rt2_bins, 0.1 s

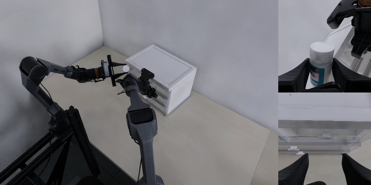R 402 9 187, 66 -10 -74, -12 -99 2, 55. L 362 155 291, 81 -59 1, -37 -52 -77, 36. Camera -213 -412 951, 54 44 -72, 63 -77 0

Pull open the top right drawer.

0 132 127 127 129 128 128 111 128 128 128 128 128 128 215
